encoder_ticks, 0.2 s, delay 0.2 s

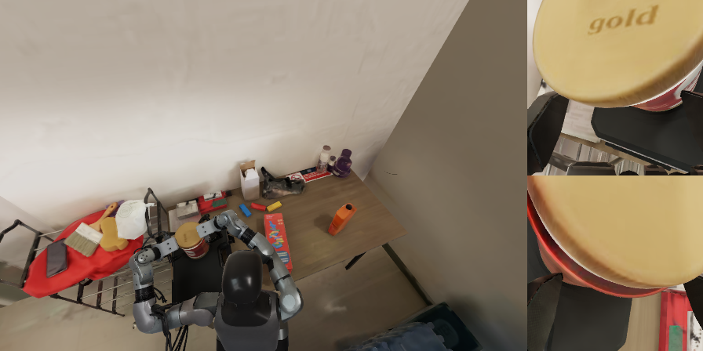R joints -116 7 43 59 8 12 69, 288 217 217, -3 70 -71, 79 45 42, 82. L joints 19 76 63 -4 -28 13 -82, 232 313 216, 63 -45 -64, -77 -46 -43, 82. Camera -127 -39 1082, 66 0 -75, 2 -100 1
723,2125,2537,2723,2134,2186,2828,82,2267,2914,2760,2004,1728,2200,1119,82

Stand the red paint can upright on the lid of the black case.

753,2102,2549,2679,2134,2196,2817,82,2270,2909,2762,2022,1727,2180,1112,82
